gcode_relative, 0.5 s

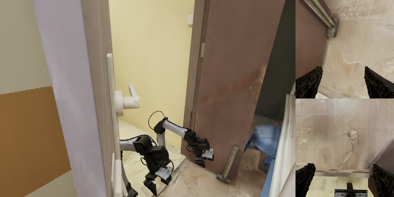R 268 -156 424, 45 1 -89, 1 -100 0, 94. L 334 297 304, 40 33 -85, 26 -93 -24, 70. Camera 581 -607 1107, -63 70 -34, 74 67 0

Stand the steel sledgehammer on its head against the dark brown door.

T2 G91 G1 X-7.4 Y-3.1 Z6.5 A-2.9 B-3.4 C3.9 S70.2
